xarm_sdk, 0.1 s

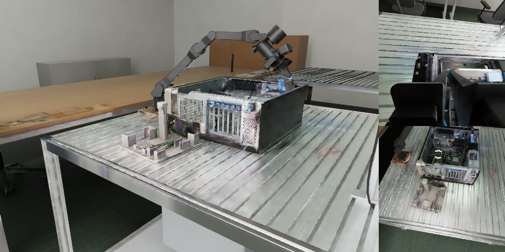R 379 485 210, 69 33 -64, 51 -85 12, 1. Camera 1390 -309 373, -90 31 -30, 32 95 0
arm.set_servo_cartesian([378.6, 485.4, 210.2, 169.8, -49.2, 38.9])
arm.set_gripper_position(14)

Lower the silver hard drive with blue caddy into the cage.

arm.set_servo_cartesian([382.8, 488.6, 193.0, 169.7, -48.2, 38.5])
arm.set_gripper_position(0)
